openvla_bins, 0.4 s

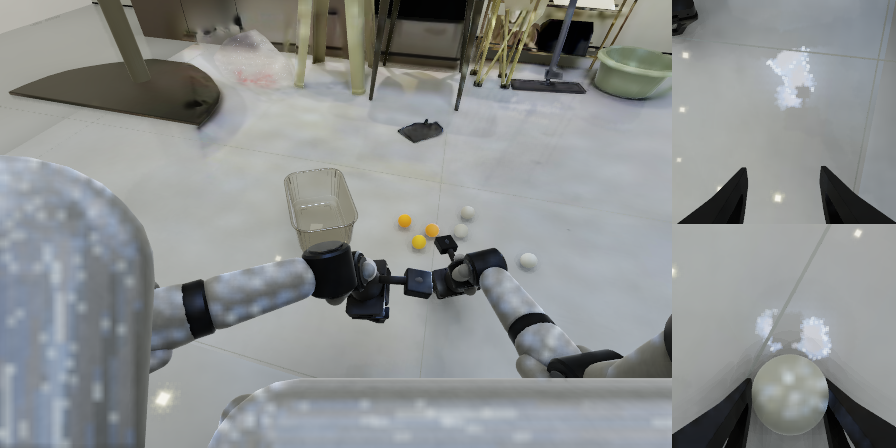R 273 161 859, -10 33 94, 98 -15 16, 43. L 84 161 635, 35 61 71, -14 79 -60, 45. Base. Camera 744, 0 -69 -72

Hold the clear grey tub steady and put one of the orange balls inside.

129 126 129 128 129 128 83 128 128 128 128 128 128 127 128 128 128
